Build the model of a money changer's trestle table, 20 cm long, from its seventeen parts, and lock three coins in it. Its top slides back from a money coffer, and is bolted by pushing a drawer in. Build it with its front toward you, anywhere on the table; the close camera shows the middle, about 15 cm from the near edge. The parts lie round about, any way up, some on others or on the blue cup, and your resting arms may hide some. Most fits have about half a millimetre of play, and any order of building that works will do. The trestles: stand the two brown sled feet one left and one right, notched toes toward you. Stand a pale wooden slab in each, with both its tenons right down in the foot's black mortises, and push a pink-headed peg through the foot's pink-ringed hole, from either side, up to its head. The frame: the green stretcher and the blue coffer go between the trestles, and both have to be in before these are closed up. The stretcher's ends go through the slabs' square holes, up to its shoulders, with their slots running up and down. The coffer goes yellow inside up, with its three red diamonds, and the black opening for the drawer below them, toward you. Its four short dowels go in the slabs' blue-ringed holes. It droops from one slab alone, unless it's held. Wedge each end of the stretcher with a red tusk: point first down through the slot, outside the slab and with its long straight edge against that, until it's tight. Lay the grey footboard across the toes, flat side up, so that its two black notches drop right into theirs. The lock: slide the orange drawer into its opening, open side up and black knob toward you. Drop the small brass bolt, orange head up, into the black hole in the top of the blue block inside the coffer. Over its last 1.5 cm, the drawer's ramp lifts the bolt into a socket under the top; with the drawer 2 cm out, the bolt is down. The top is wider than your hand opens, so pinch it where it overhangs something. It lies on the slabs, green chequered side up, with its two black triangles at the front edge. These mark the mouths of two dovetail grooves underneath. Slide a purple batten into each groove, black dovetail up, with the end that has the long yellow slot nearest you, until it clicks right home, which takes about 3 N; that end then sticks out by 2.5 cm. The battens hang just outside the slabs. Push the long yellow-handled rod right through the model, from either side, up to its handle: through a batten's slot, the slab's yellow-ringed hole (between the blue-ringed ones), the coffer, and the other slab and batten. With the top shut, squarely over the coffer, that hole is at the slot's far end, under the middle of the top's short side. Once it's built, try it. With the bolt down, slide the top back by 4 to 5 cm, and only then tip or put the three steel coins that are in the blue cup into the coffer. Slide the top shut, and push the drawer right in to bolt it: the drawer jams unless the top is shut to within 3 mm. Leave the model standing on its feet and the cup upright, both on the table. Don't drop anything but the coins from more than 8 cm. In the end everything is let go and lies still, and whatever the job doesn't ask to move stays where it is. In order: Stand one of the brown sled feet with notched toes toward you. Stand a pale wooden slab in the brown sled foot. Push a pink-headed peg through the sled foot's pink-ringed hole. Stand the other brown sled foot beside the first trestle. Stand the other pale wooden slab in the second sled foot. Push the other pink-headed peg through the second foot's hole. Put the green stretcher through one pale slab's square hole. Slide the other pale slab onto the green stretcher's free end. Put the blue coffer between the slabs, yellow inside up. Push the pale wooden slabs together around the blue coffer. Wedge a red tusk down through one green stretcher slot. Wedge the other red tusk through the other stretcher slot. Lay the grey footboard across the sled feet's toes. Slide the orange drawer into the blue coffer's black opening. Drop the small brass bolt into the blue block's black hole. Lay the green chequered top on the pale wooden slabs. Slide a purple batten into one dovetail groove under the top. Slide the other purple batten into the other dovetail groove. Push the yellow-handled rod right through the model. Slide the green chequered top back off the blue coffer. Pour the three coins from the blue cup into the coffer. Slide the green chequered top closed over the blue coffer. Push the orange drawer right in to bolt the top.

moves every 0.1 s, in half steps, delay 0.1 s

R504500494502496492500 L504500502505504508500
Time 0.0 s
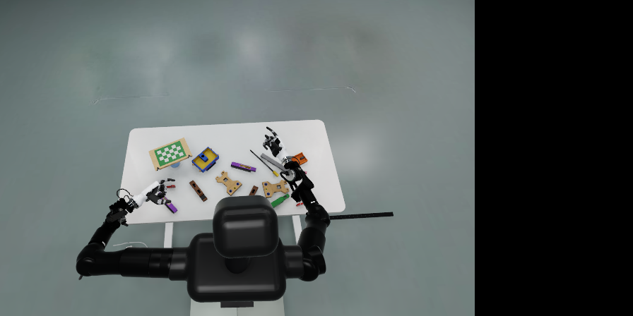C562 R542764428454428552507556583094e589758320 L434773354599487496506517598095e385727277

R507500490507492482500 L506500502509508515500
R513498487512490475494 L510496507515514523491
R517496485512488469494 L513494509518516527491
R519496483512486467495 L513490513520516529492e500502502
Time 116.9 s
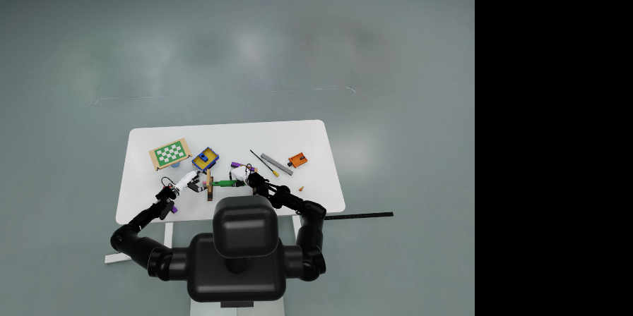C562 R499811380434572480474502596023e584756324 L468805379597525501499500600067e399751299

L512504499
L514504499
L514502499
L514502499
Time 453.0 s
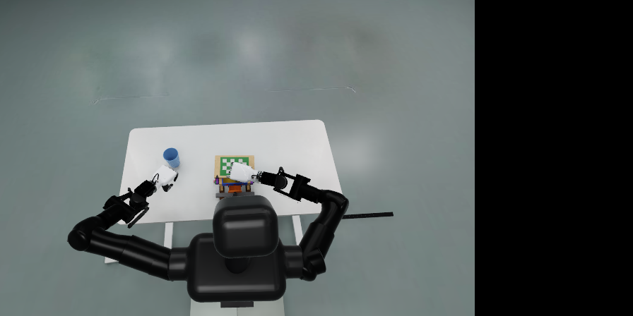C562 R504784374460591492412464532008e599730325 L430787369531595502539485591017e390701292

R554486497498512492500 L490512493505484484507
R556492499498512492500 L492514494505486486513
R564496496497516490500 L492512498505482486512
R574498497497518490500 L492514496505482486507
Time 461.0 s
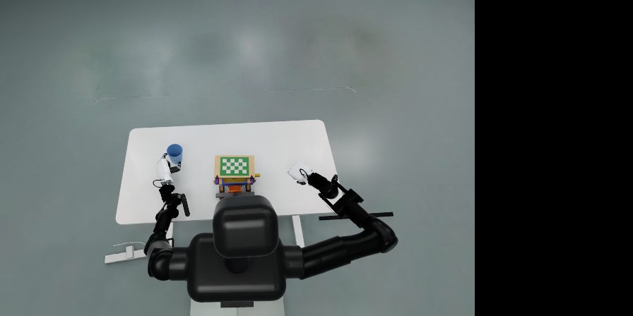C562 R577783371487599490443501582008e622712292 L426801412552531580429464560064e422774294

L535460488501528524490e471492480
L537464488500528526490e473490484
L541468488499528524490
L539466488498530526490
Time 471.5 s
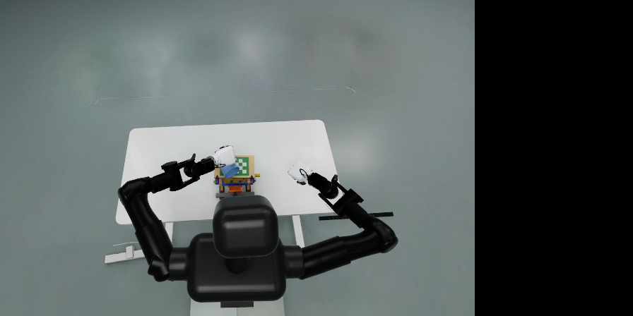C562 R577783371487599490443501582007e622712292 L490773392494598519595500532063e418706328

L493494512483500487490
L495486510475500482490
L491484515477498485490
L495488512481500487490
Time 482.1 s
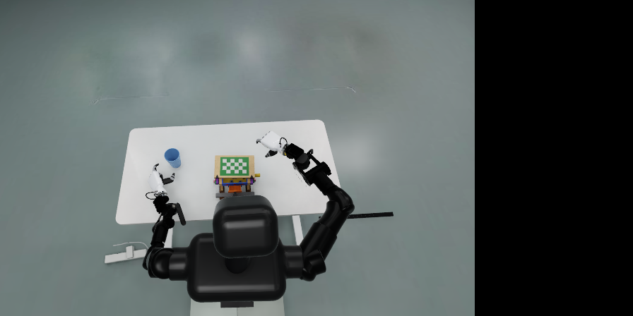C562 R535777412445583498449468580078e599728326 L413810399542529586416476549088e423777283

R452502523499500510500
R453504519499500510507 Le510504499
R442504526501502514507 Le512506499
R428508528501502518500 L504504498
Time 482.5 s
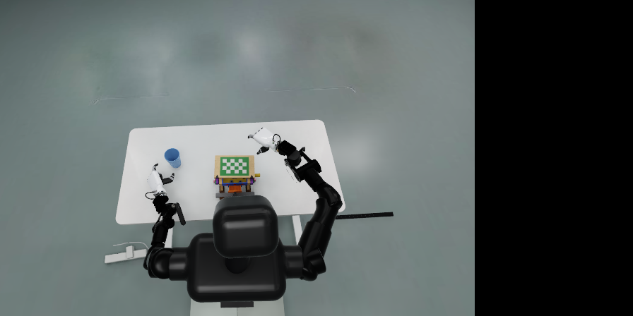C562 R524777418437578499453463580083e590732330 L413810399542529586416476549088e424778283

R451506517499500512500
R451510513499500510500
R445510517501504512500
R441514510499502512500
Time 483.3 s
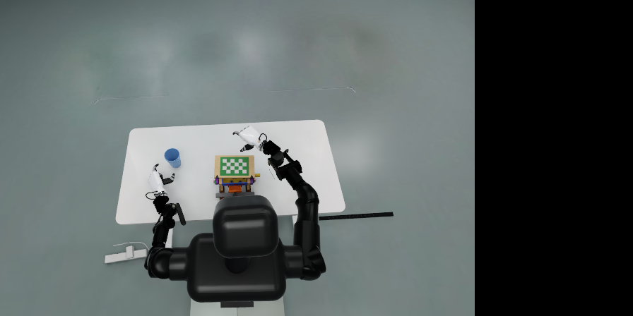C562 R507781423427569501460457581083e574739335 L413810399542529586416476549088e425778283

R478512501498500504500
R482508499
R486506499500502502500
R488506501
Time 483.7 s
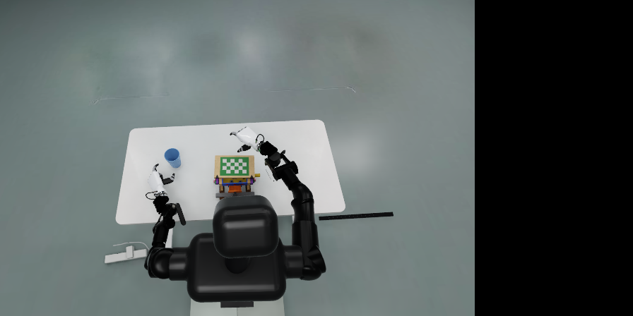C562 R504782423426568501462457582083e570741335 L413810399542529586416476549088e425778283

R488506499498500504500
R488506499
R490506501
R492504500
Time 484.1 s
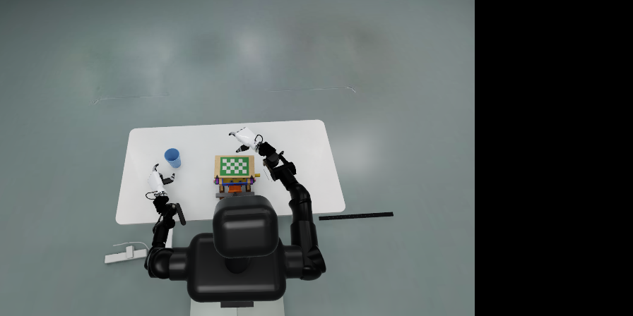C562 R502784423425567500462457582083e568742335 L413810399542529586416476549088e425778283

R496500500
hold
hold
R498498494
R497498486
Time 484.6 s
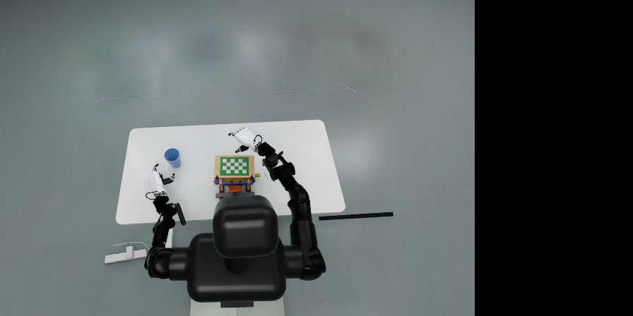C562 R501784423425566500462457582083e568742335 L413810399542529586416476549088e425778283

R501500482502502500500
R503500480
R503502478
R503502478
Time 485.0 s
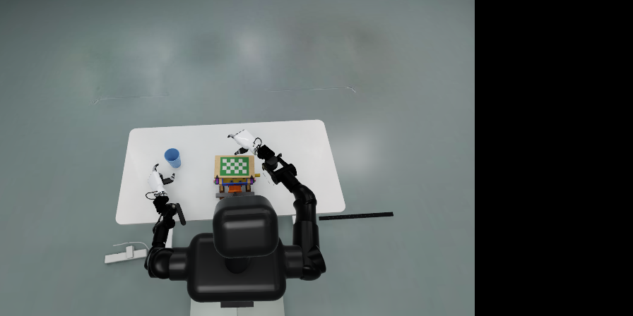C562 R501783419425566502463456582083e574742334 L413810399542529586416476549088e425778283

R503502478
R503502476
R503504476
R501504476
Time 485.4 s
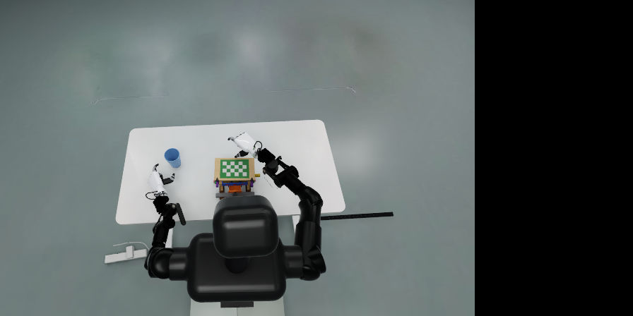C562 R501783415425566502463456582083e579742332 L413810399542529586416476549088e425778283

R503504484
R503504486
R503504486
R501504484
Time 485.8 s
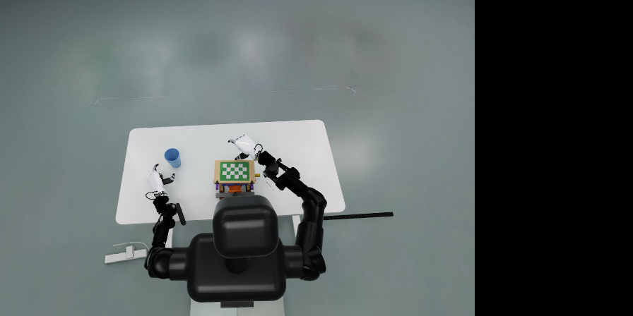C562 R501783412425566502463456582083e582742331 L413810399542529586416476549088e425778283

R503504490
R503504490
R503504486
R501506488
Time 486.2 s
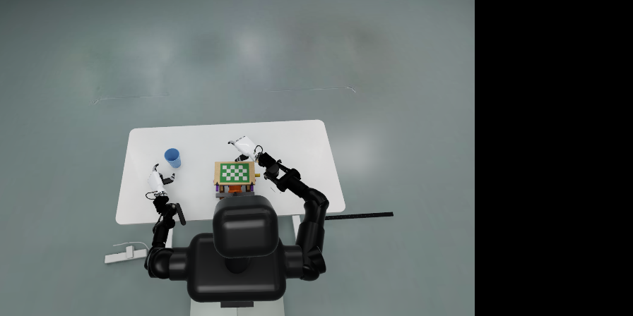C562 R502783410425566502463456582083e584742331 L413810399542529586416476549088e425778283

R502506494
R502506498
R502506498
R500506498
R500506498
R502506498
R502506498
R500506498
R500506498
R502506498
R502506498
R500506498
R500506500
R498506502
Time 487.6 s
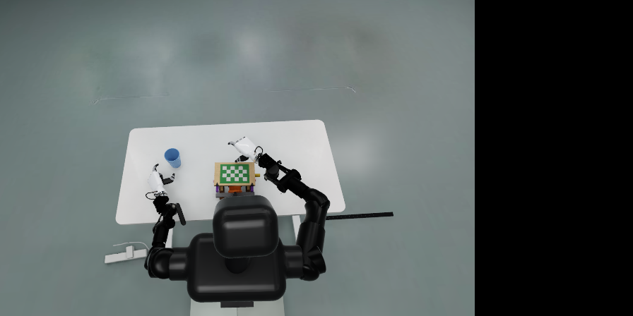C562 R502783409425566502464456582083e584742331 L413810399542529586416476549088e425778283

R496508504
R492506503
R492504500
R494502496
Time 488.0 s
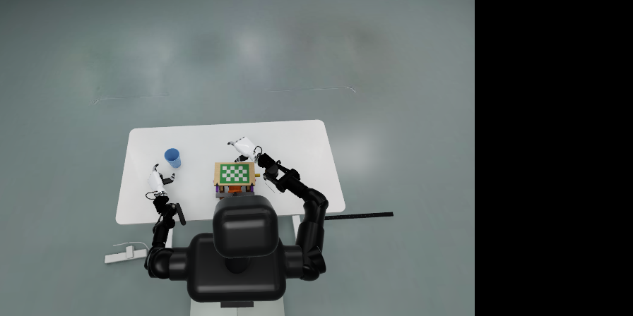C562 R501784410425566502463456582083e583742331 L413810399542529586416476549088e425778283

R498502492
R499502490
R502502492
R502502492
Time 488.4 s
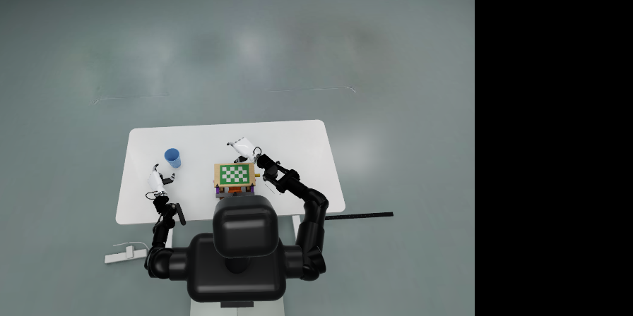C562 R500784409425566502463456582083e584742331 L413810399542529586416476549088e425778283

R502504494
R500504494
R500506494
R500506496
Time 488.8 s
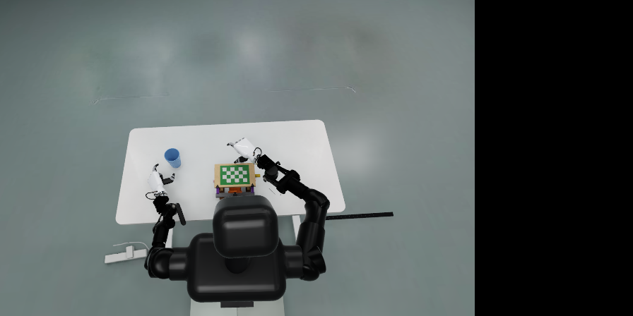C562 R500783408425566502464456582083e584742331 L413810399542529586416476549088e425778283

R500506496
R500506496
R500506496
R500506496
R500506496
R500504498
R500504498
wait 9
L516480493502508506500
L531462488503516512500
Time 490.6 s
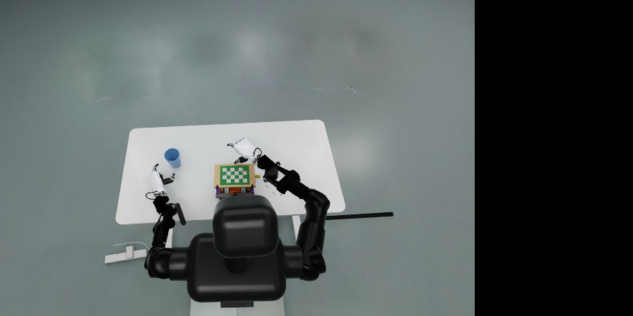C562 R501784408425566502463456582083e585742330 L414809399543529585417475550088e423777281

L545444479505524518500
L552436471507528522500
L556432469509530525495
L554434469507530524495
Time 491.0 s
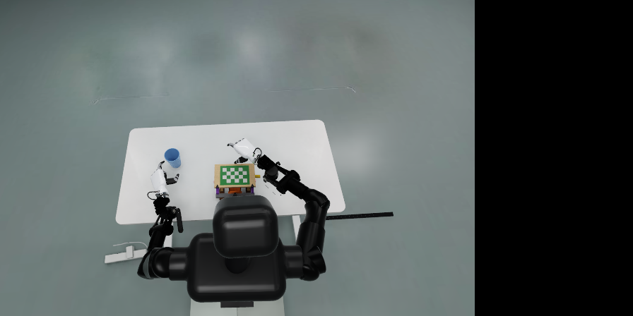C562 R501784408425566502463456582083e585742330 L425796394554532578433461563088e418775275

L556436469507532524495
L556438469508532527500
L558444470508532527500
L558446470509530525500
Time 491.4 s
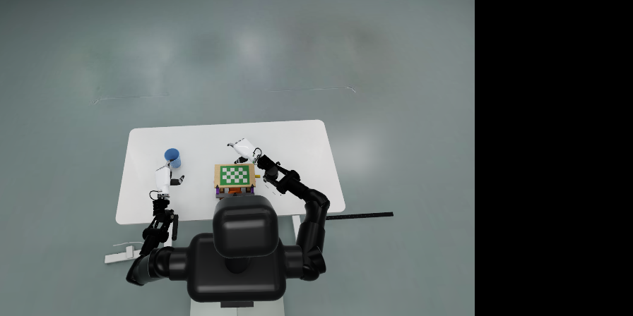C562 R501784408425566502463456582083e585742330 L438784388564538566456447573085e410770270

L558452472507530524494
L560456472507532524494
L558462472508532527495
L558466472508532527500
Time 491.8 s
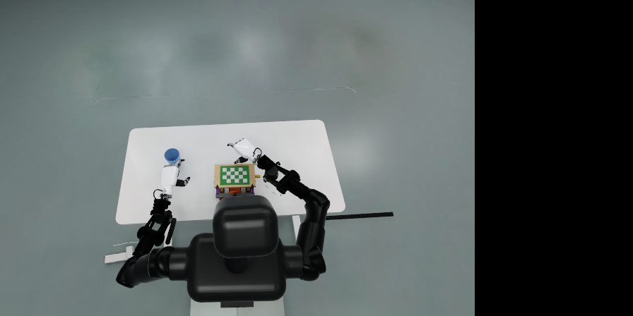C562 R501784408425566502463456582083e585742330 L450775382570547554483438577078e404765269

L535480482505518514500
L535482484505518514500
L552482477507526520500
L560480472510532525494
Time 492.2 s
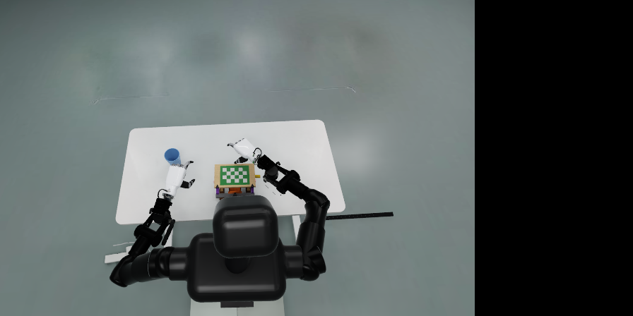C562 R501784408425566502463456582083e585742330 L459772377572554544504434575077e400761271

L560486472509532525494
L560496474509532525494
L560498476510532525500
L558506476509530525500
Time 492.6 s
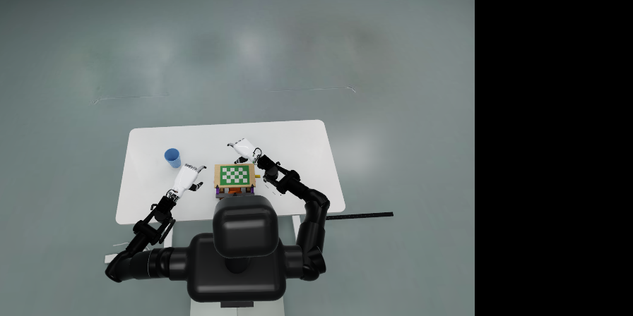C562 R501784408425566502463456582083e585742330 L471772370570564530532433567067e398758276

L560508476509532525500e487478541
L560514474510532525495e489478547
L553516479512530525495
L555522479511530523500
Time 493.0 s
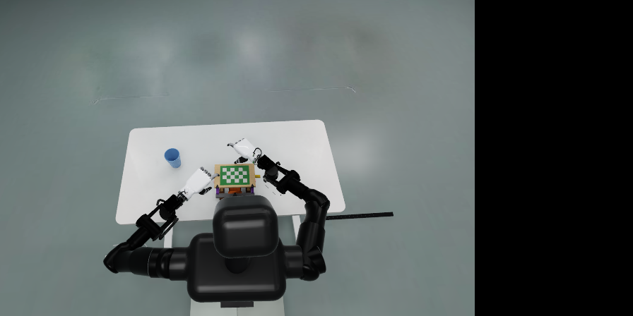C562 R501784408425566502463456582083e585742330 L483776364563575519558438553062e396755283

L557526479511530523500
L537514488507518512500e499484542
L537516490505518512500e499478546
L541526488509524519500
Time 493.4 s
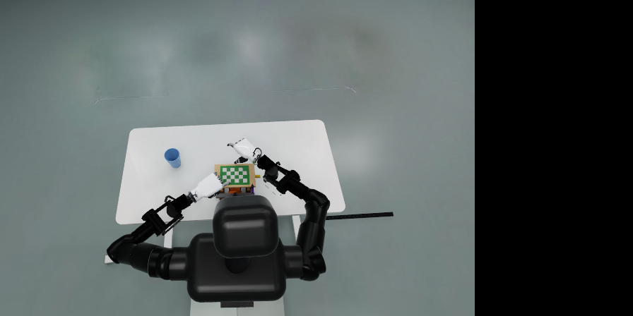C562 R501784408425566502463456582083e585742330 L492783359556582512573444540062e398755291

L535518490509518515500
L539522488507518512500
L547536481507524518500e516474563
L539524488507520514500e512468561
